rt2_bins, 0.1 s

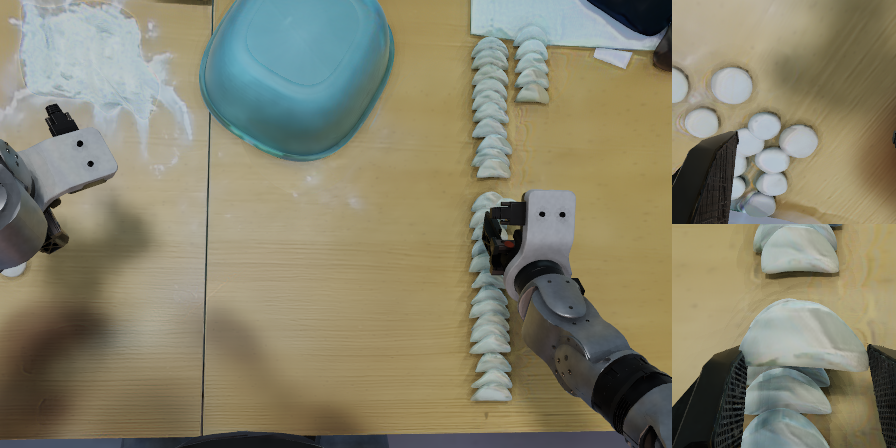R 287 -272 55, 70 0 -71, 0 -100 -1, 41. L 272 205 111, 0 -2 -100, -86 -51 1, 56. Camera 135 4 865, 17 -10 -98, 0 -99 10

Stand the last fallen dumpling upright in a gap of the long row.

0 129 128 128 128 128 128 131 128 128 128 128 128 128 80
